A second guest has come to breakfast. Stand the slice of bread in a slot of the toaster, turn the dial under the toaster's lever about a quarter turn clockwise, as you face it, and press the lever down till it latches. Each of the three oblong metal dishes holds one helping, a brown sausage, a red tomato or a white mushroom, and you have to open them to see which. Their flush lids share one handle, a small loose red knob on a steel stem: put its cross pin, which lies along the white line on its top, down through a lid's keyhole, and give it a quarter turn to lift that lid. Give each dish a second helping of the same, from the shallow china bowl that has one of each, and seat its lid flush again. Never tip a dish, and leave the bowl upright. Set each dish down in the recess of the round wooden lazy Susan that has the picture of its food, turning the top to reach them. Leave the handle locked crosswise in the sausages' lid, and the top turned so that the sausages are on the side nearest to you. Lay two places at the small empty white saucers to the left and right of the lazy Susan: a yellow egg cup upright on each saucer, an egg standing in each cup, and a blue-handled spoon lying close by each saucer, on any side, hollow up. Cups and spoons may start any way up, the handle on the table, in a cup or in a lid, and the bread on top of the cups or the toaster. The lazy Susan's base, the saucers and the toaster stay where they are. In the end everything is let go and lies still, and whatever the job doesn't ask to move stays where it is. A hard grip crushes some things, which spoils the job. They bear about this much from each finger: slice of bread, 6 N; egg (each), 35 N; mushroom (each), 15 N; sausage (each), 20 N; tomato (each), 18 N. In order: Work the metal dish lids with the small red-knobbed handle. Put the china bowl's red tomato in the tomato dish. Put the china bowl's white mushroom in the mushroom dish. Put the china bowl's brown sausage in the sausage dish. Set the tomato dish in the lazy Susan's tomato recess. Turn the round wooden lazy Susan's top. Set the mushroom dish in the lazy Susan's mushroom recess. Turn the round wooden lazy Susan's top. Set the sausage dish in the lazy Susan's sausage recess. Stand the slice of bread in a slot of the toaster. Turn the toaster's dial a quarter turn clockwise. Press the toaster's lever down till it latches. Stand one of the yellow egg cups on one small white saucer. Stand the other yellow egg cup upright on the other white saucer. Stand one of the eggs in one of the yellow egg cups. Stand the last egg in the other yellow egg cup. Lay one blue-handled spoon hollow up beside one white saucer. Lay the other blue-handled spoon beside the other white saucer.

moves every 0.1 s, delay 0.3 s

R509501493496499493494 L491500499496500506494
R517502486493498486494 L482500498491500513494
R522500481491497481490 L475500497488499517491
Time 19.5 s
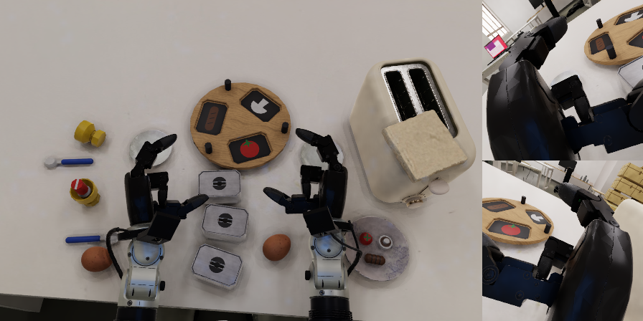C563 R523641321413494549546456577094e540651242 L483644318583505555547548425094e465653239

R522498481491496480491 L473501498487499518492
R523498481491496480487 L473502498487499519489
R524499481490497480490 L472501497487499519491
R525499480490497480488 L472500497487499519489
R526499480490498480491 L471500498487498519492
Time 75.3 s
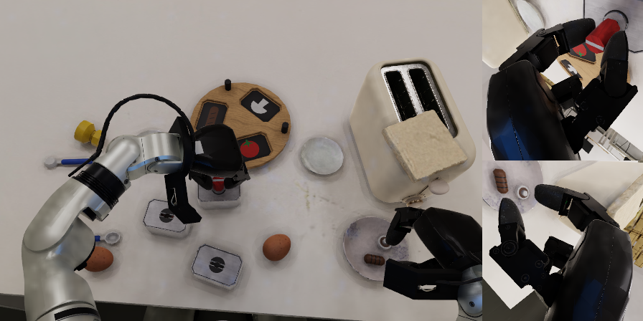C563 R565644284474596496489501599025e577626220 L495656317493600498401493488018e448619280

L500501499499478500490
L500501499499478500490
L499501499500479500490
L499501499500479501490
L499501499500478501490
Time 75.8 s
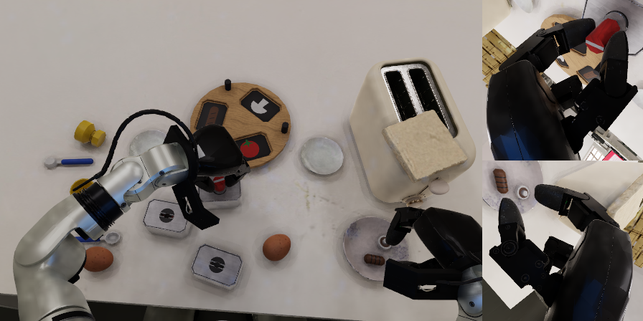C563 R565644284474596496489501599025e577626220 L495656317495600495409494459018e445623277

L499501499500478500490
L499501499500478500490
L499501499500478500490
L498501499501478501490
L498501498501479501490
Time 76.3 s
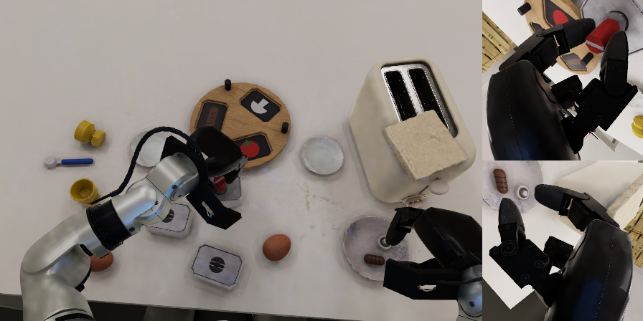C563 R565644284474596496489501599025e577626220 L495656317497600494427493432018e446627275

L498501498501479501490
L498501499501479501490
L499501499501478501490
L499501499501478501490
L498501500501478501490
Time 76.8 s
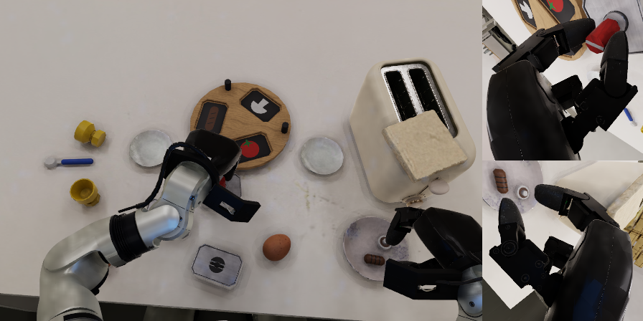C563 R565644284474596496489501599025e577626220 L496656317499600493450493414018e451631276

L497501500501482501490
L497501500501486501490
L497502500501492501490
L498502499501496501490e503505498
L499501499
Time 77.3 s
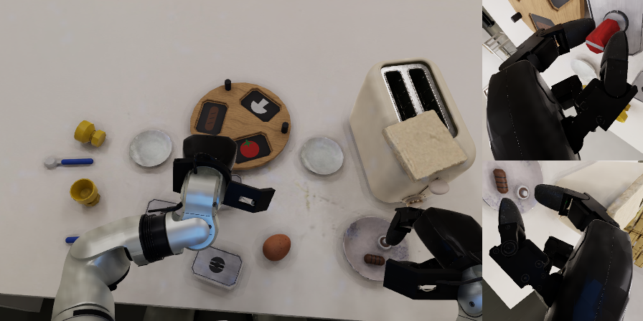C563 R565644284474596496489501599025e577626220 L496656317501600492478492403018e458631279

hold
hold
hold
hold
hold
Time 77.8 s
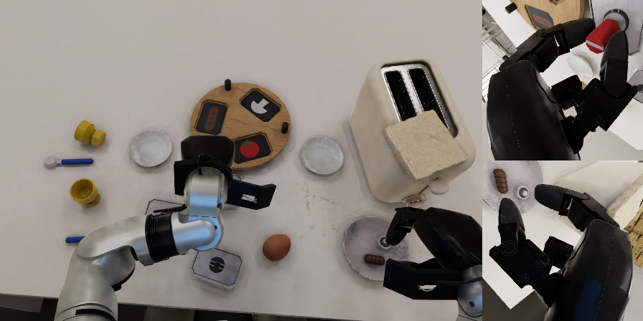C563 R565644284474596496489501599025e577626220 L496656317501600492483492402018e459632279

hold
hold
L500500500
L500498501
L500497502
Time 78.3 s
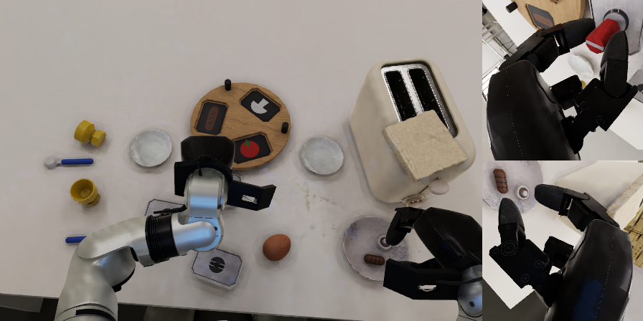C563 R565644284474596496489501599025e577626220 L496656317500600493483493402018e459632279

L500496503
L500495503
L500495503
L500494502
L500493502
L500492503
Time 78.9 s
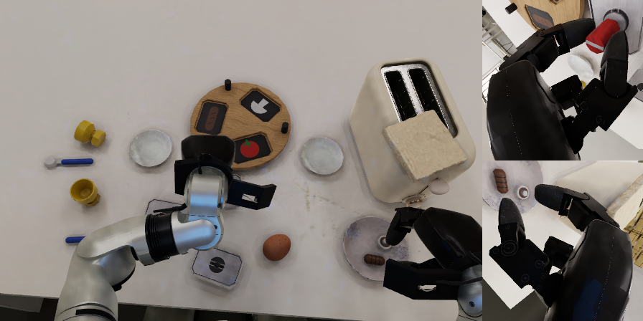C563 R565644284474596496489501599025e577626220 L496655317500600492483492402018e459632279

L500492503e500501500
L500491503e500500500
L500489503
L491483498
L482476494
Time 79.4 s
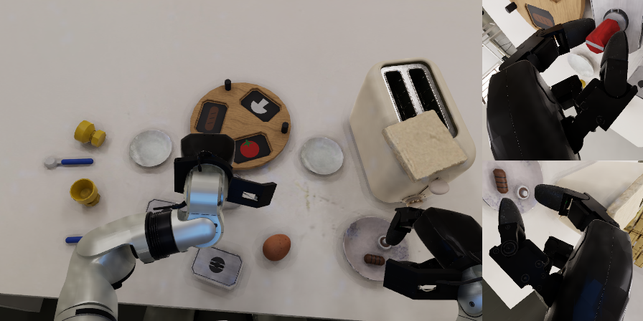C563 R565644284474596496489501599025e577626220 L496654317500600491483491402018e458630279

L473477490503501499490
L470481488503503499490
L470486488502503499490
L470488488501503498490
L469489489502503498490
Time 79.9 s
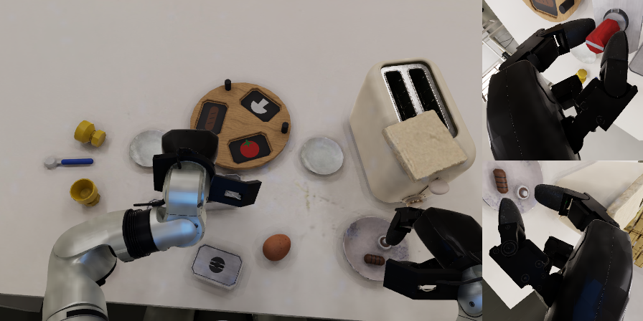C563 R565644284474596496489501599025e577626220 L488648314499600491484491402018e452628278

L466489489502503499490
L477490493502503499490
L477489493502503498490
L472489492503502498490
L465490490
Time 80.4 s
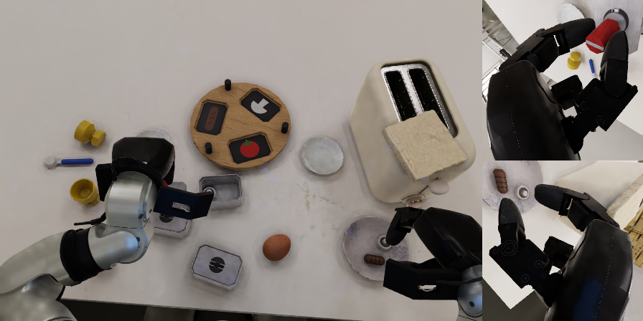C563 R565644284474596496489501599025e577626220 L470645308499600490482490402018e436625266

L476489494503502499490
L480488496503503499490
L482489497503502499490
L481491496e494497480
L485491499503501499490e497499484
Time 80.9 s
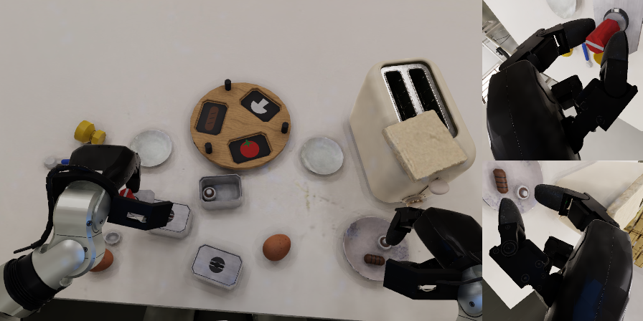C563 R565644284474596496489501599025e577626220 L459644305499599490480490402018e428623255

L486492500503500500490
L488493500
L489494500
L489494500
L490495500
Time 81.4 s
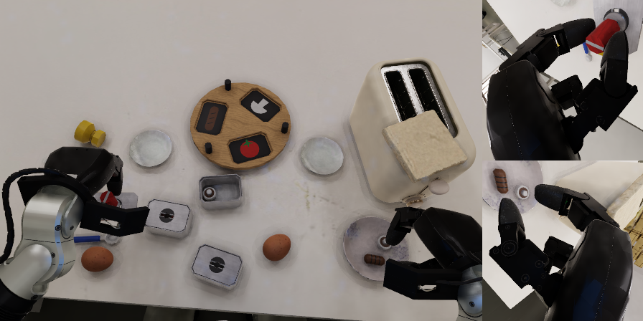C563 R565644284474596496489501599025e577626220 L452642302500600491478491403018e426621247

L490495499
L492495500
L494495501
L496496502
L497497502
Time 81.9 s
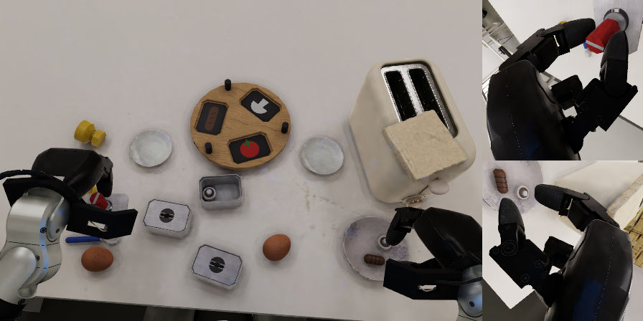C563 R565644284474596496489501599025e577626220 L448641301500600491478491403018e425621244

L497498501
L498498501
L498498501
L499498501
hold
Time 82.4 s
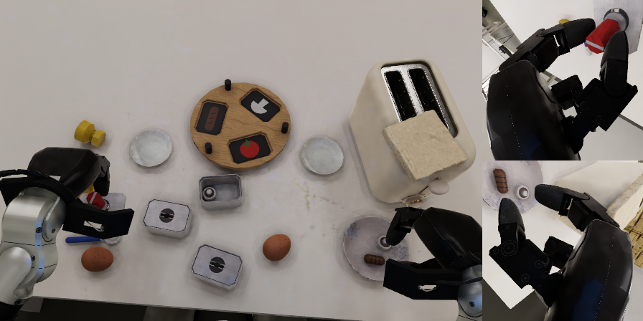C563 R565644284474596496489501599025e577626220 L448641302500600492478492403018e425620244

hold
hold
R503510506503497494506
R505521513505494488506
R507527516505492485507
R506525514505492486507
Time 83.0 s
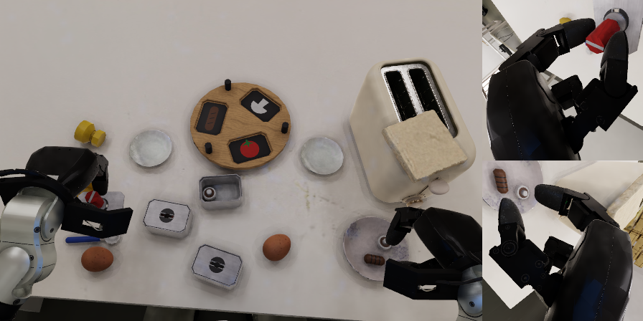C563 R566644285475597497488500599025e577626221 L448640302500600492479493403018e425620244

R505521511504493488507
R503514507502496493506
R502511507502497494507
R502509506502497495507
R502509506502497494507
